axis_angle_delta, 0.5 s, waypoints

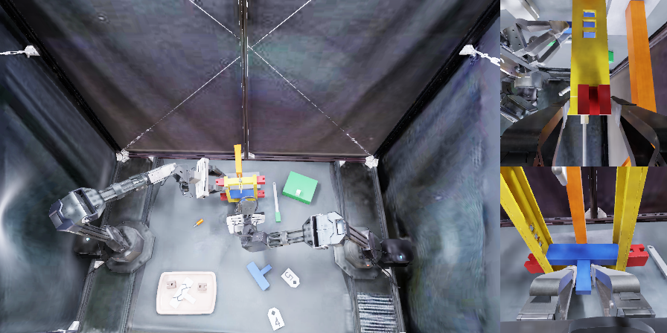R 184 5 69, 91 13 -40, 10 -99 -10, 18. L 216 76 198, 7 -77 -64, 100 9 0, 42. Camera -241 -32 1236, 45 1 -89, 2 -100 0

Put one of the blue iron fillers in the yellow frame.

right position: -0.3 0.2 -1.1; rotation: -1.00 -0.03 0.03 6.0; gripper: 0.0
left position: 0.0 0.0 0.0; gripper: 0.0
